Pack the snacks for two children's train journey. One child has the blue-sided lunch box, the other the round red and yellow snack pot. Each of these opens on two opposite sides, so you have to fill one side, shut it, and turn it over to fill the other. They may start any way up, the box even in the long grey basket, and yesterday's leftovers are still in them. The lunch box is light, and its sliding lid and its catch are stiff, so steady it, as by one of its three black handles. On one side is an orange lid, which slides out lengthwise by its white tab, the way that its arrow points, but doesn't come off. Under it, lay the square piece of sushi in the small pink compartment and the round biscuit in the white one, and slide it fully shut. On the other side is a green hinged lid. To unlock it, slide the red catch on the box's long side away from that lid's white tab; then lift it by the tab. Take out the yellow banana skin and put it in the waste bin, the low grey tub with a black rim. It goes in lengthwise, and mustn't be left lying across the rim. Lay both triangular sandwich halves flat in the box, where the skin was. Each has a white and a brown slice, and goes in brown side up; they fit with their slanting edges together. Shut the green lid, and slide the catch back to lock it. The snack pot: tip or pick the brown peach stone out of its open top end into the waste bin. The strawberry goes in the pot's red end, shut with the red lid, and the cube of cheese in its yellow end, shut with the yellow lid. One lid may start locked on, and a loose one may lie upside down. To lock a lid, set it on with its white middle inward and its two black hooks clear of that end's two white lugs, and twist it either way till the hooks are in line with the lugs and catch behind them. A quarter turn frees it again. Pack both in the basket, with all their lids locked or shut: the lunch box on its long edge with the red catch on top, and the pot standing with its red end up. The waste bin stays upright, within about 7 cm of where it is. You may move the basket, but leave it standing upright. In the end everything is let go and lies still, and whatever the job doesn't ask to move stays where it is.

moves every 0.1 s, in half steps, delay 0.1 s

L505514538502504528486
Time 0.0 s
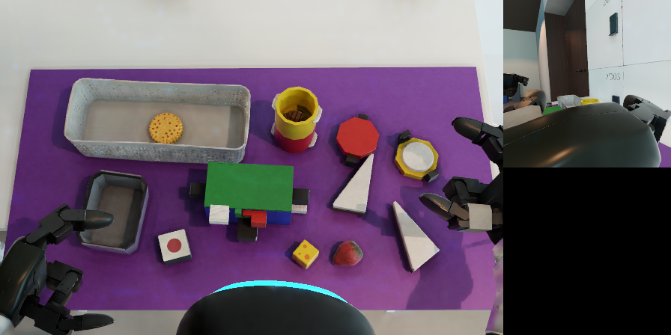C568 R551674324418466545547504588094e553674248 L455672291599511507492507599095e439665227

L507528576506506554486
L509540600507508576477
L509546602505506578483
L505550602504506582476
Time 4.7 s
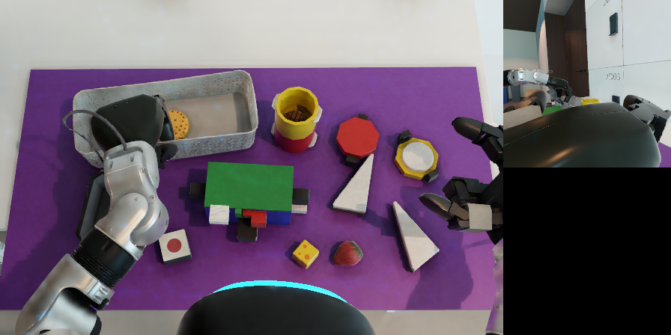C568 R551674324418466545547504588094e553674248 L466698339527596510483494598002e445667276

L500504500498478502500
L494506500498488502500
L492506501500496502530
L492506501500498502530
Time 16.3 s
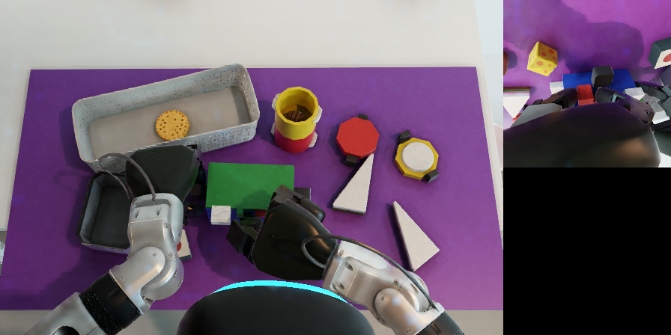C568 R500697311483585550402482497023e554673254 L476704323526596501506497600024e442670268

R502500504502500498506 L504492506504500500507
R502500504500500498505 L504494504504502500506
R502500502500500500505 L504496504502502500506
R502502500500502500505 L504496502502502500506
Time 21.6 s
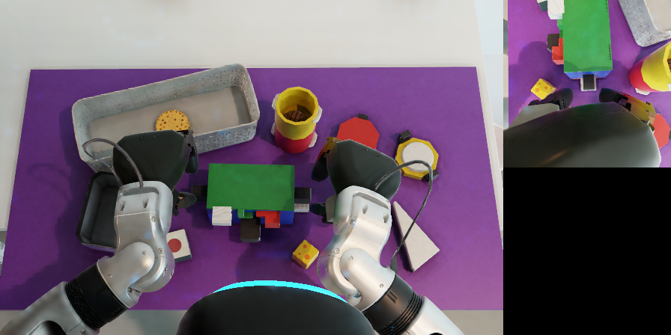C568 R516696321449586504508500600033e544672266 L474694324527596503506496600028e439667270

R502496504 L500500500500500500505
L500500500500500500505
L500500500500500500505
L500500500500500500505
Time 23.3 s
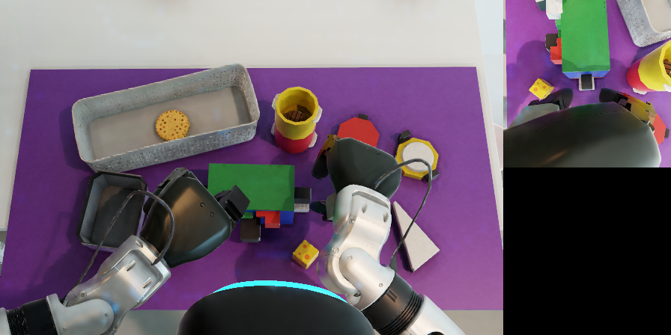C568 R516695322450587505508499600033e544672266 L481687310501584554592478534030e424653264

L519526461539568537505
L515542463539568539505
L510536473526544524505
L505520484511522513505
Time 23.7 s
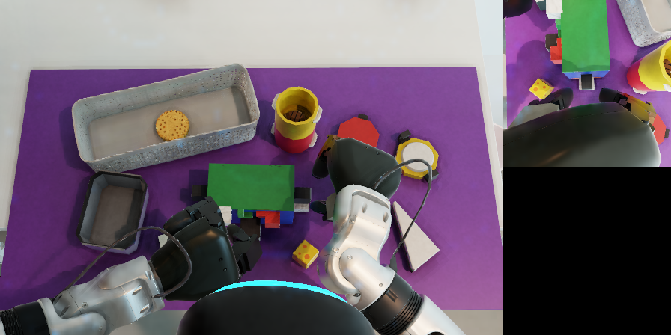C568 R516695322450587505508499600033e544672266 L483691305508570571600495494030e423651264

L503508492500504502505
L502506494498502500505
L500504496498500500505
L500504496498500500505
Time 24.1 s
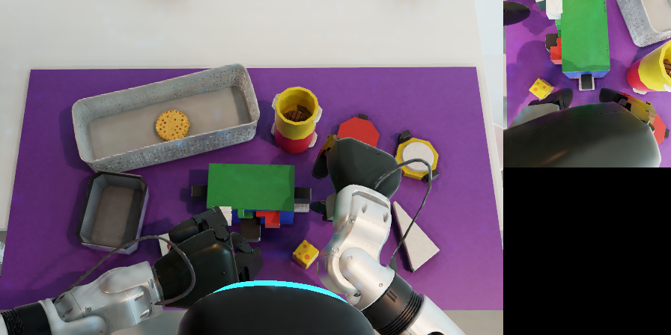C568 R516695322450587505508499600033e544672266 L484692304509569571600496491030e423652264

L500504496498500500505
L500502496498500500505
L500502498498500500505
L500500500498500500505
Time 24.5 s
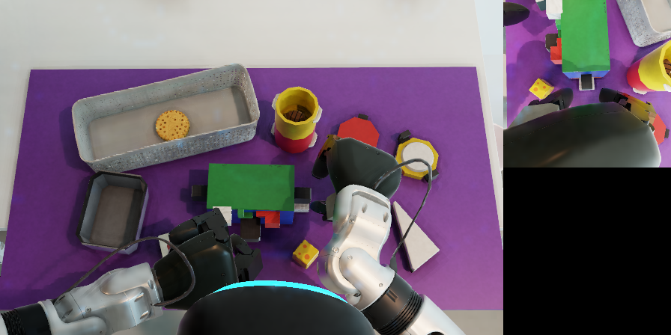C568 R516695322450587505508499600033e544672266 L484692304509570571600496491030e423652264

L500500500498500500505
L500500500500500500505
L500498500500500500505
L500498502500500500505
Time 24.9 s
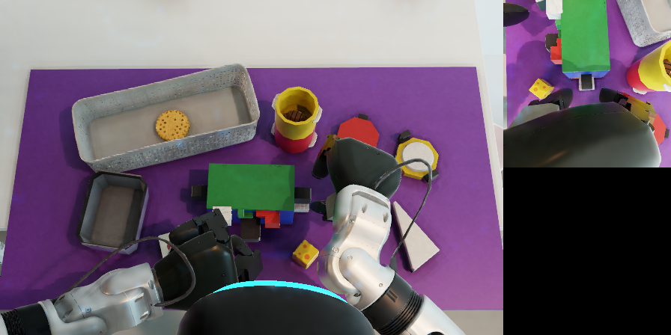C568 R516695322450587505508499600033e544672266 L484692304509570571600497491030e423652264

R484526501500496500500 L506510524502494500505
R468552504500490500500 L509524545502490500505
R468552502498492502500 L505524546500490500505
R484534501 L496516532500494502505
R494514500 L495506516500498502505
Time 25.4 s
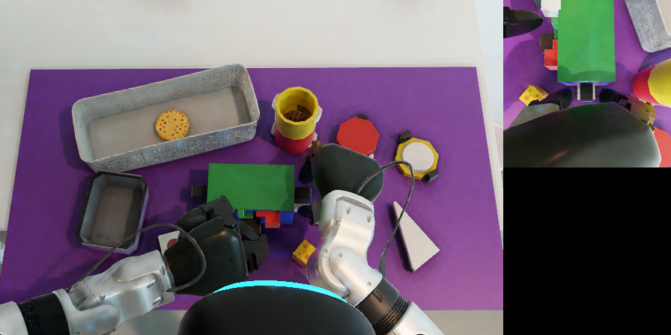C568 R512702323451587504504498600033e540674265 L485696310506570571600497495030e426656266

R496508498 L501500510502500500505
R498504498498500502466 L500498506502500498505
R498502498498500502466 L500498504502500498505
R498502498498500502477 L500498504502500498505
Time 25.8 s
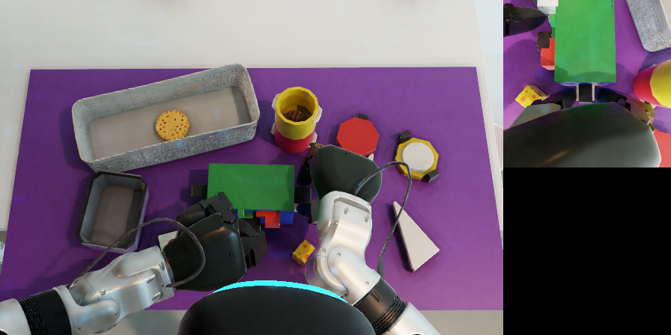C568 R512703323451587503504498600015e540674264 L485696310506570571600497495030e426656266

R498502498500500502489 L500498504502498500505
R498502498500500502489 L500498504500498500505
R498502498500500502489 L500498504500498500505
L500498502500500500505
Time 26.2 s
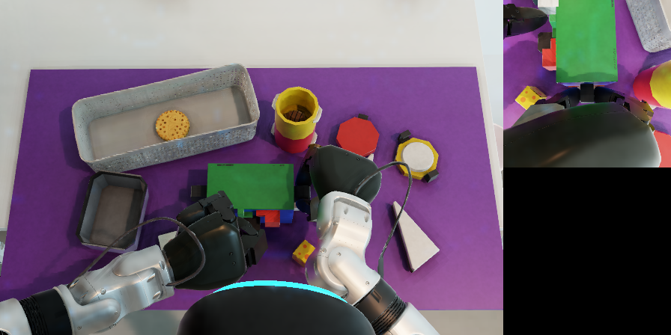C568 R512703323450587504504498600015e540674264 L485696311505570571600497496030e426656266

L502500500500500500505
L500500500500500500505
L500500500500500500505
L500500500500500500505
L500500500500500500505
L500500500500500500495
L500500500500500500495
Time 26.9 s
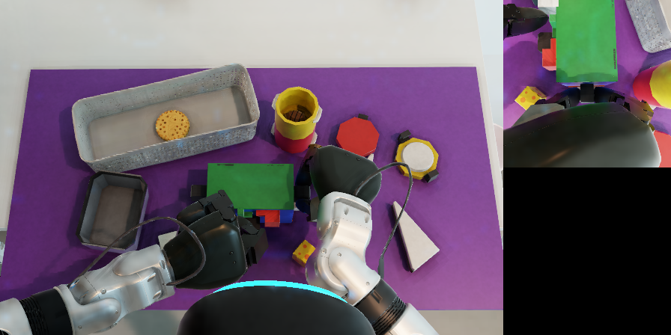C568 R512703323450586504504498600015e540674264 L485696311506570571600496496030e426656266

L500500500500500500495
L500500500500500500495
L500500500500500500495
L500500500500500500495
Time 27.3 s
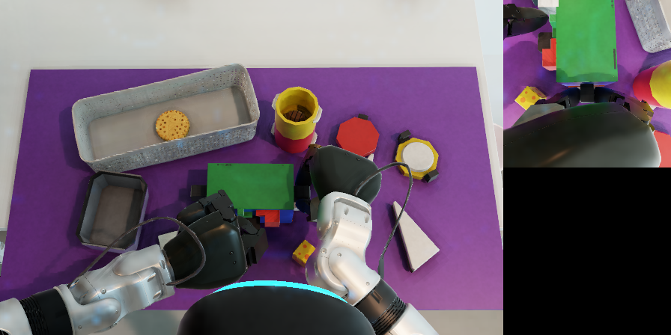C568 R512703323450586504504498600015e540674264 L485696311505570571600497496027e426656266

L500500500500502500495
L500500500500502500495
L502500498500502500495
L502500498500500500495
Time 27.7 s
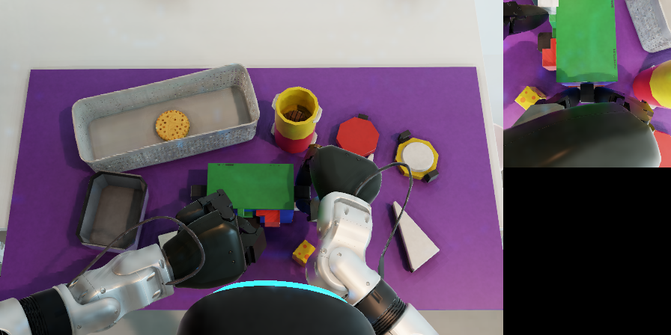C568 R512703323450586504504498600015e540674264 L485696311505570571600497496024e426656266

L502500498500500500495
L502500498500502500495
L502500498500500498495
L502500498500500498507
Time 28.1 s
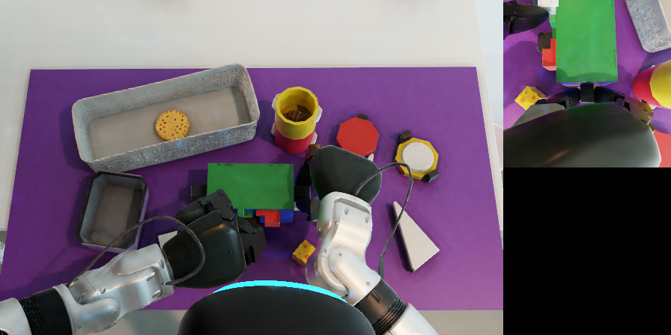C568 R512703323450586504504498600015e540674264 L485696311505570571600497496024e426656267

hold
L502478502492502501500
L502456504482502499500
L503440512476500500500
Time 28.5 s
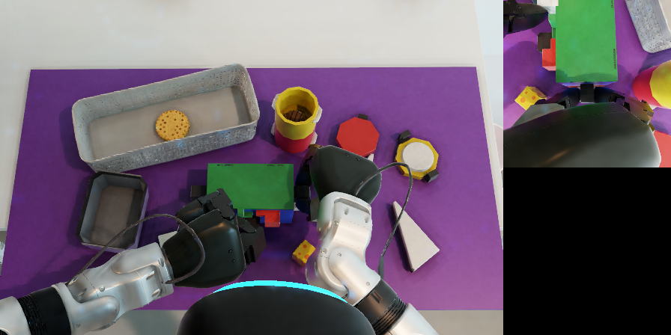C568 R511703323450586504504498600015e540674264 L484694311505573568600498495024e426654268

L503436518478498498500
L504438530478498498500
L505440538478498496500
L503446548478498496500
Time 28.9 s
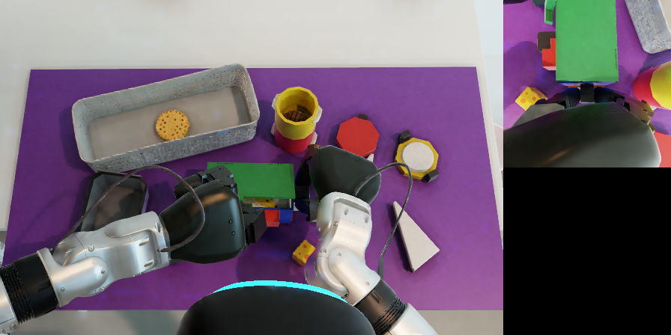C568 R511703323449586504504498600015e540674264 L485686313504582557600498495024e425648272

L502450554480498495500
L500456564480496495500
L499460570480494495500
L497470576480492495500
